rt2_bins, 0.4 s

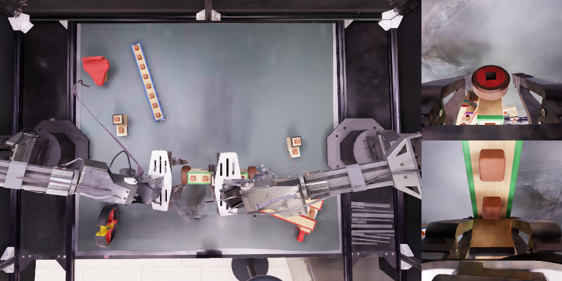R -67 -6 121, 9 33 -94, -100 0 -9, 31. L -63 71 94, 7 -43 -90, 100 -1 8, 54. Camera 0 -1 846, 4 -1 -100, -1 -100 1

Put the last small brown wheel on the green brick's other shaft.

0 128 128 128 128 128 128 255 126 140 160 128 128 128 0
